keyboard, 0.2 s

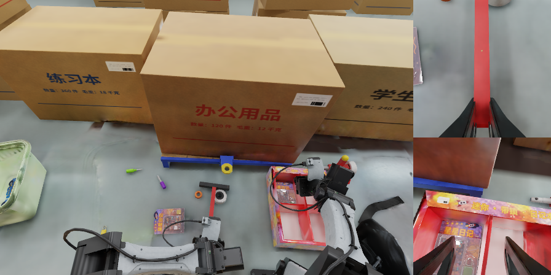R 379 724 367, 2 72 69, 100 -8 5, 56. L 14 808 168, 4 86 52, 99 3 -13, 16. Camera 863, 1 79 62, 100 -1 0

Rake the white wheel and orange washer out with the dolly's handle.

R> d23 w1 k1 e1 l1 L> a1 r3 e4 x16
